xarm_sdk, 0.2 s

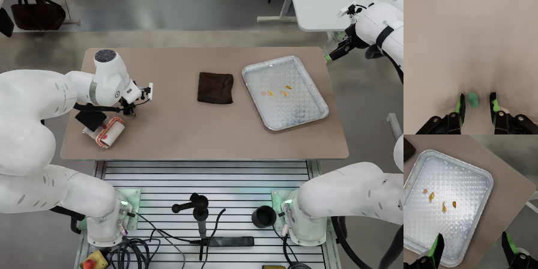R 514 -486 233, 32 29 -90, 67 -74 0, 87. L 395 323 12, 0 0 -100, -99 -10 0, 40. Camera -164 10 971, 42 1 -91, 0 -100 -1
right.set_servo_cartesian([513.7, -486.5, 232.9, -179.7, -25.8, 42.0])
right.set_gripper_position(849)
left.set_servo_cartesian([394.8, 322.6, 12.5, 179.8, 0.1, -84.0])
left.set_gripper_position(388)

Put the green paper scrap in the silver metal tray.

right.set_servo_cartesian([513.7, -486.6, 232.8, -179.7, -25.8, 42.0])
right.set_gripper_position(850)
left.set_servo_cartesian([394.7, 322.6, 9.6, 179.8, -0.1, -84.0])
left.set_gripper_position(385)
